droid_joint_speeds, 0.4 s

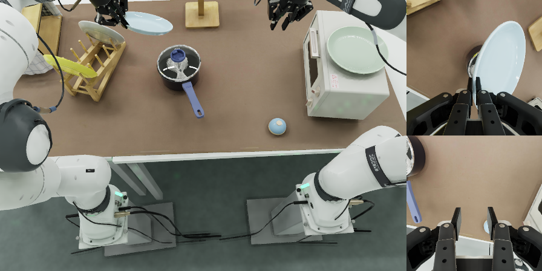R joints 34 -22 -14 -122 5 106 16, 429 -229 315, 2 19 -98, 8 -98 -19, 36. L joints -4 -20 -11 -120 -18 107 -55, 467 255 314, 7 -26 -96, 75 -62 22, 7. Camera -234 23 988, 41 0 -91, -4 -100 -2

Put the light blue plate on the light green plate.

[0.15, 0.16, -0.30, -0.02, 1.03, 0.25, -0.42, 0.59, -0.47, -0.15, -0.05, -0.54, -0.83, 0.98, 0.76, 1.00]
